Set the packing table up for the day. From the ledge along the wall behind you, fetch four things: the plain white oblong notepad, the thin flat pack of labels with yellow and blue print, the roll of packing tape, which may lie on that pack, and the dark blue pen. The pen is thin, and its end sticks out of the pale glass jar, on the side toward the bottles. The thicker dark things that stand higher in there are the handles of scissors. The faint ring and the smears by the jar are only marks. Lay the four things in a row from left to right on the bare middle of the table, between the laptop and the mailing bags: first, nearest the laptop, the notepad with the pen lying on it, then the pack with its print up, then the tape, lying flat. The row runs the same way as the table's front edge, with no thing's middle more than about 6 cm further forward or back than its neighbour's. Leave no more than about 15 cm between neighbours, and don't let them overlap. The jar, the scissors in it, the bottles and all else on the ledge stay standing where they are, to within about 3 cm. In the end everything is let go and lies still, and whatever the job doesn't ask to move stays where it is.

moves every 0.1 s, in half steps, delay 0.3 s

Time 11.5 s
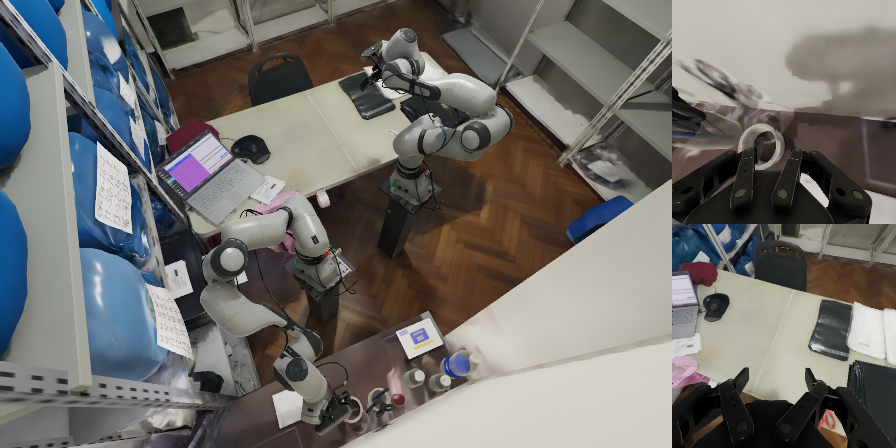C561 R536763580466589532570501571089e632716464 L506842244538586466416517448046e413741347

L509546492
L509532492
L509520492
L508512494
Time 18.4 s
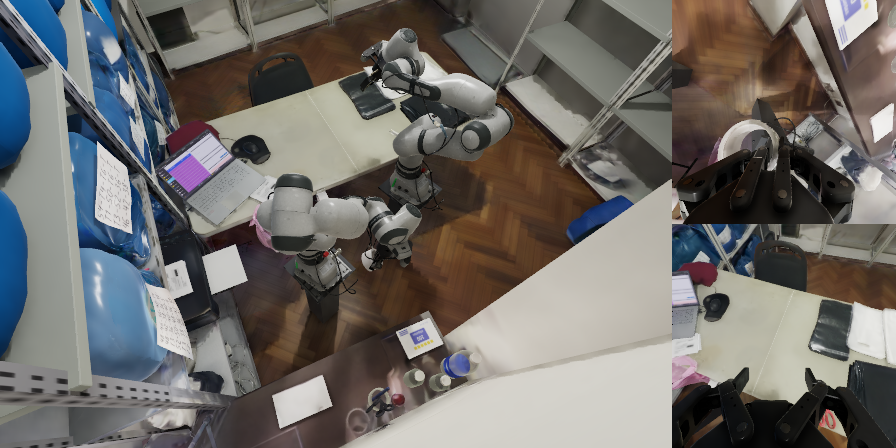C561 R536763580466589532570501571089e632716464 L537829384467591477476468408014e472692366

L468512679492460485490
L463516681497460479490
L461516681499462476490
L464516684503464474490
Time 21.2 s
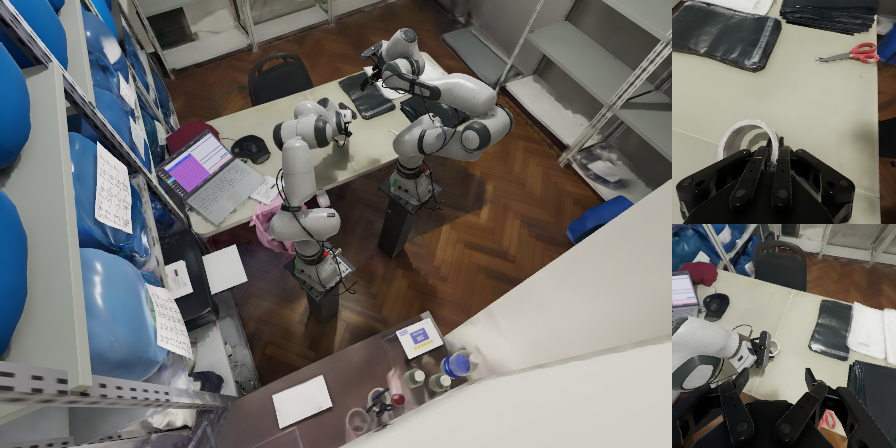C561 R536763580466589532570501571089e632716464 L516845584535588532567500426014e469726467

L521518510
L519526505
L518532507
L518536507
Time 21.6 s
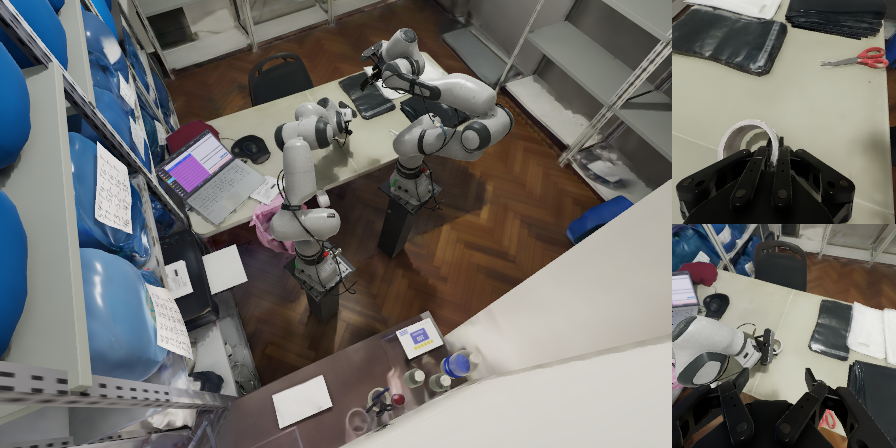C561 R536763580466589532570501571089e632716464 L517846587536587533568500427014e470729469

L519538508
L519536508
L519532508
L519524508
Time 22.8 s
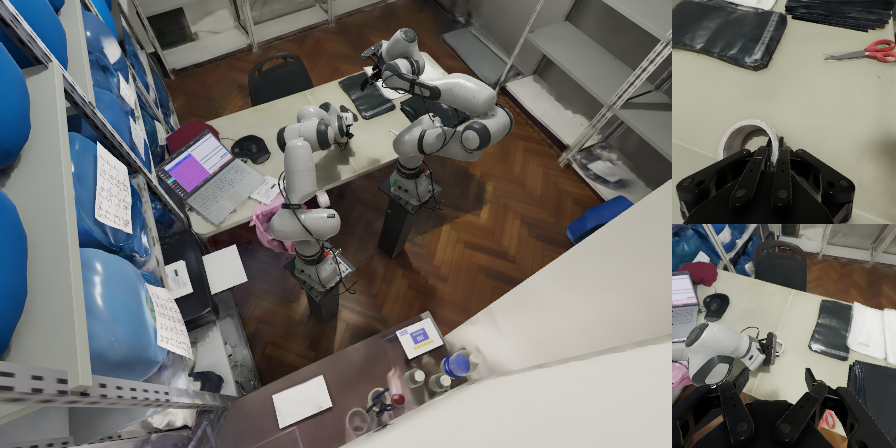C561 R536763580466589532570501571089e632716464 L519853588536587534568500427014e471734472

L500506497
L500506497
L500506497
L500506497
L500506497
L500506497
L500506497
L500506497498500499525
L500506497498500499525
L500506497498500499525
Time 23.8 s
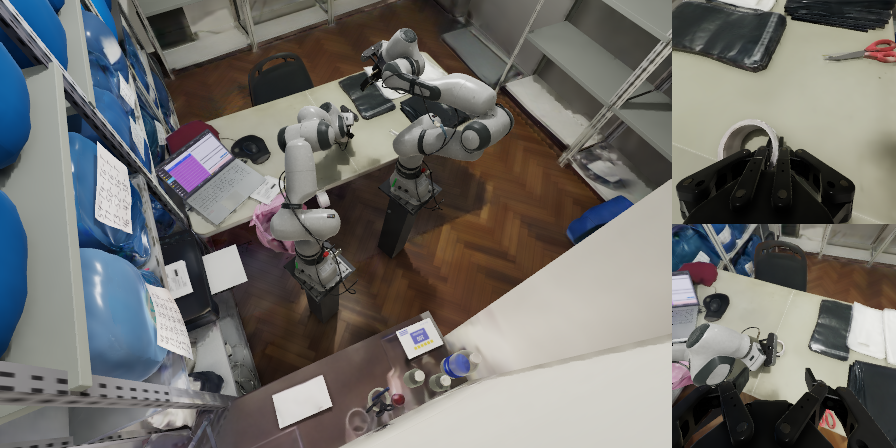C561 R536763580466589532570501571089e632716464 L519853589536587534568501427014e471735472

L500498500500500500516
L500488503501500498507
L499482504
L500484503
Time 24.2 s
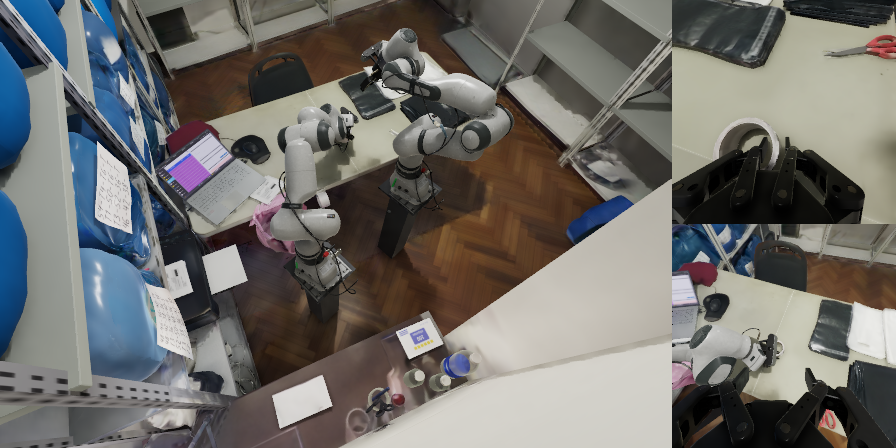C561 R536763580466589532570501571089e632716464 L519856588536587533568500426036e471736473

L500486500
L501490496
L501492493
L501494493
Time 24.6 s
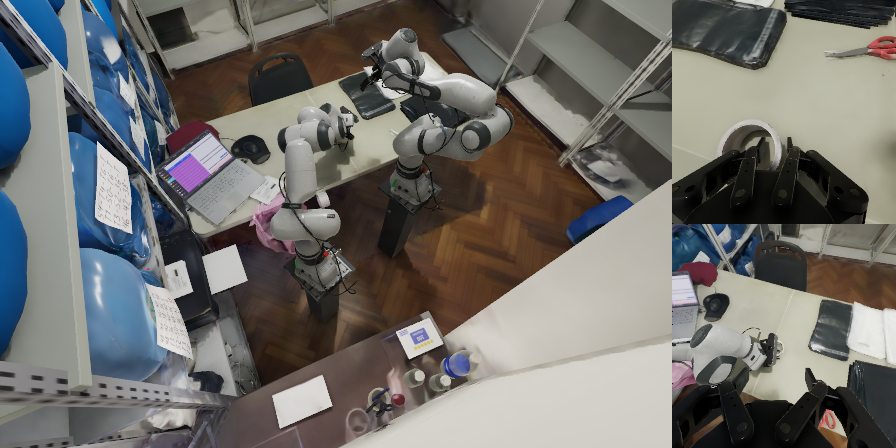C561 R536763580466589532570501571089e632716464 L519855589536587534568501426040e471736473

L499496492
L498488490
L498478490
L498448490
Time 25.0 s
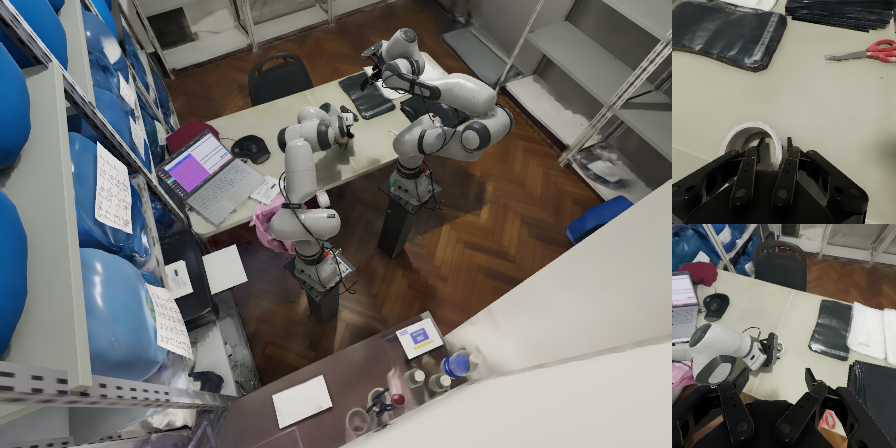C561 R536763580466589532570501571089e632716464 L519854589536587534568501427040e471736473

L501422490
L500390487
L497370485
L501380443487492497500
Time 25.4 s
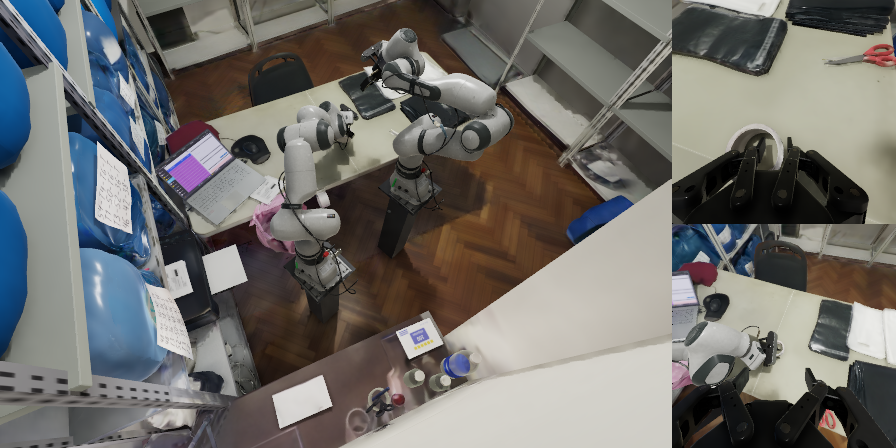C561 R536763580466589532570501571089e632716464 L519850590537586535568501426040e471733471

L504398402477486494500
L509440349465478489500
L510472313458474485500
L510494292453470487500
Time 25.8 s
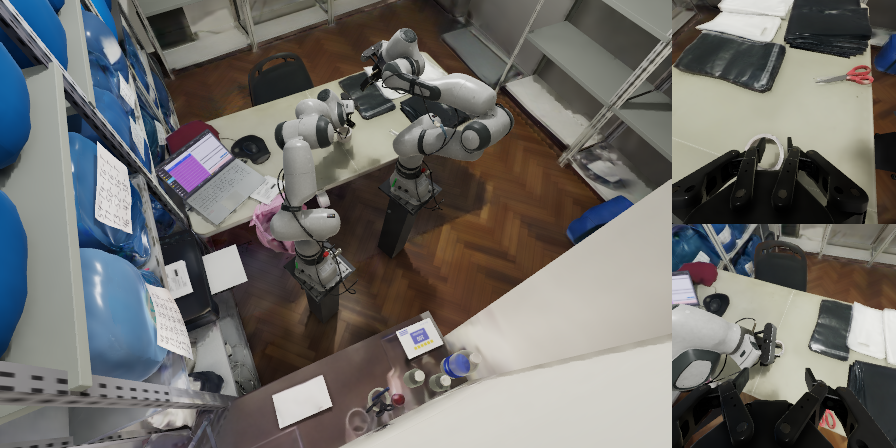C561 R536763580466589532570501571089e632716464 L521832589538586534567500426040e471723465

L506502284452468489500
L506500284451468493500
L506496284454466496500
L507492289455466501500
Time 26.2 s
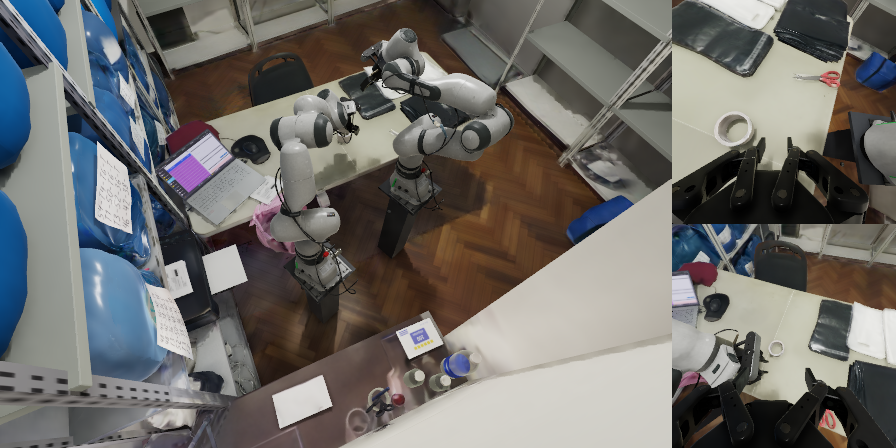C561 R536763580466589532570501571089e632716464 L524827566543588522574480435040e470709454

L507490289455464504500
L509488293457464508500
L509488296458464509500
L512488299459464515505
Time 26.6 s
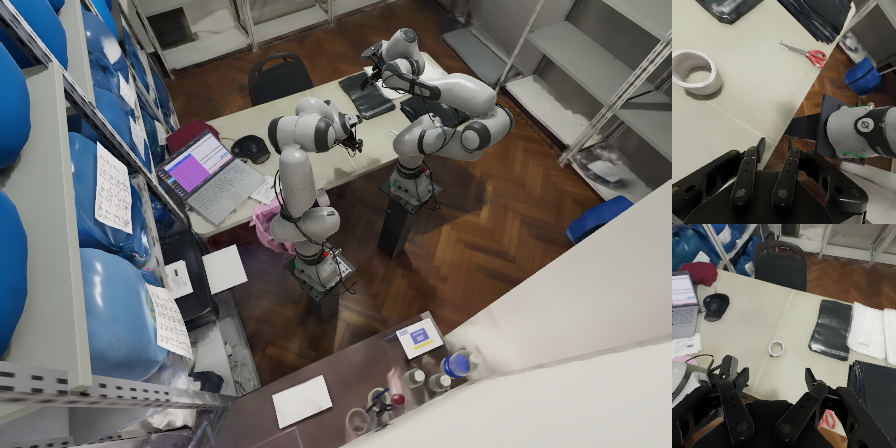C561 R536763580466589532570501571089e632716464 L528828536545589507580463453040e472699441

L516490300461464519505
L521490304462464523500
L526490307464464524500
L529492310466466529500
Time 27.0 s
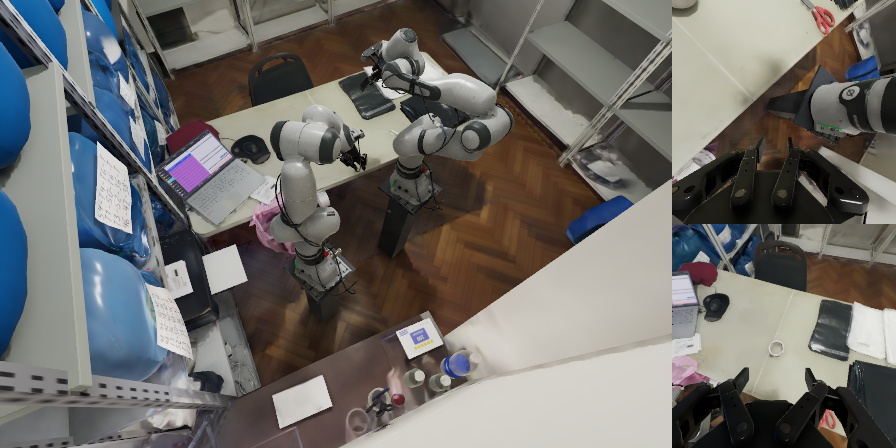C561 R536763580466589532570501571089e632716464 L531828506542590493587458475043e477691425

L530492314467468533500
L538494318470470535500
L542494322475474536500
L550496325481478539500
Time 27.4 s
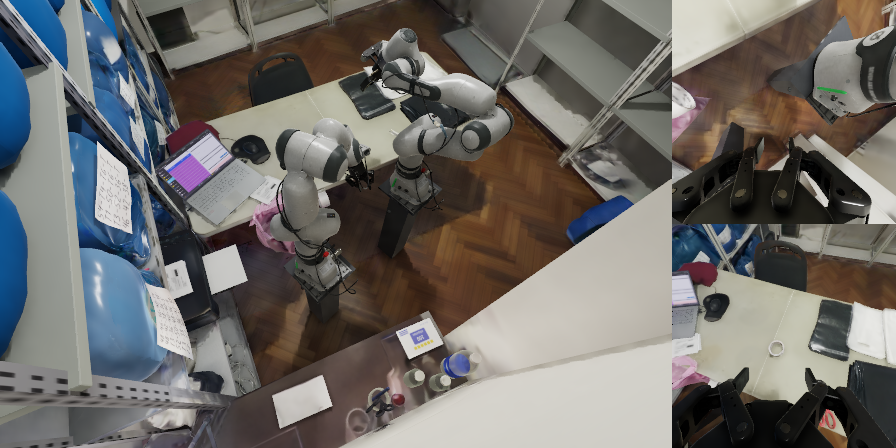C561 R536763580466589532570501571089e632716464 L536829476534592480593464497045e483687408

L556496328486480538500
L560498331492484538500e510516386
L565498332499488536500e503518393
L565500335504490532500
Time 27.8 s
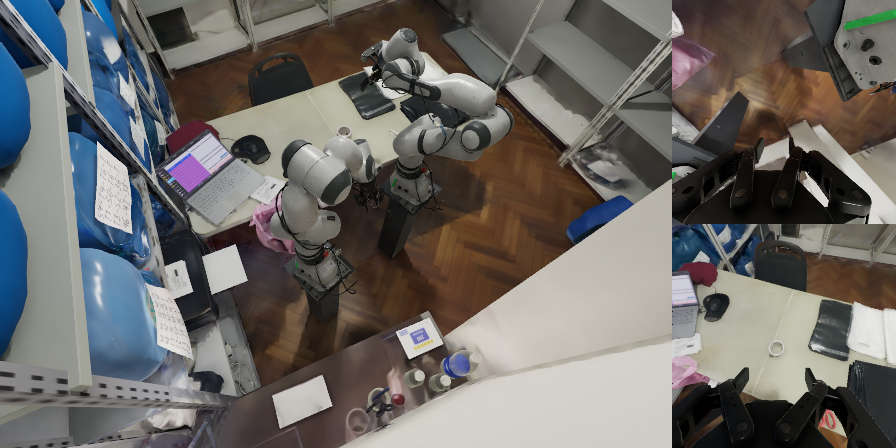C561 R536763580466589532570501571089e632716464 L543830448521592468598481511045e486687393

L565502335510490529500
L565502332514492524500
L566502331516492521500
L569500331518492515500
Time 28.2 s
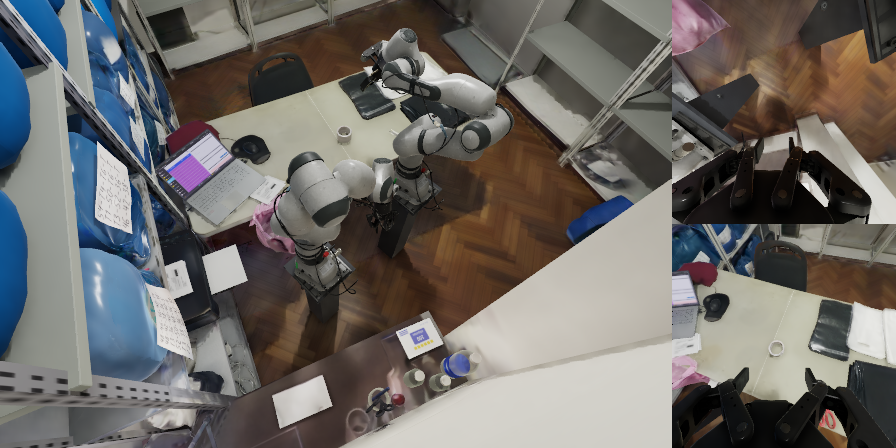C561 R536763580466589532570501571089e632716464 L553832421507593465599499516045e487689380

L572500330519490511500
L570502329519490505500
L568502325518488500500
L569504321518488497500e482532431
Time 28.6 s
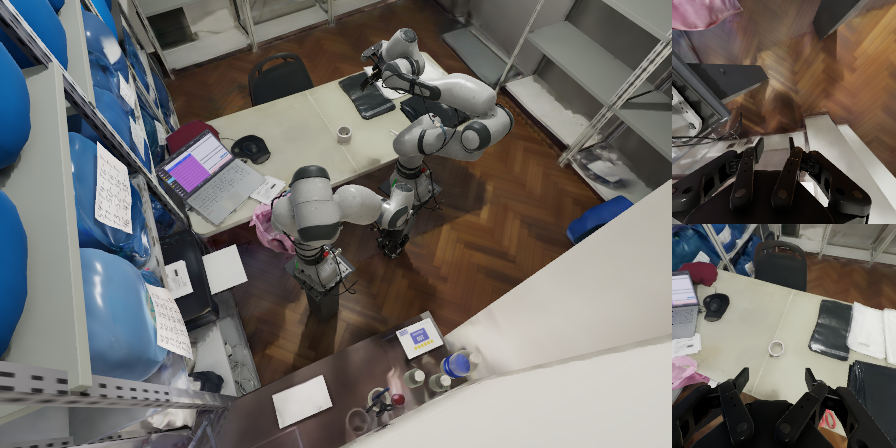C561 R536763580466589532570501571089e632716464 L559834395496595470598510518045e485692369

L569504318517488496500e485540422
L572508318516488493500
L574510322515488492500
L578514323512486489500
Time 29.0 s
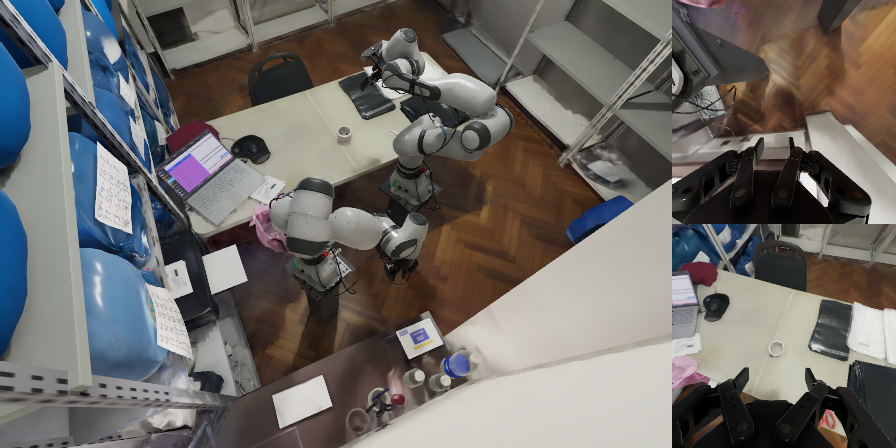C561 R536763580466589532570501571089e632716464 L566837368493597476597512522045e482695361

L584518322510486488500
L589522322509486486500
L596526320509486486500
L599528332507488485500
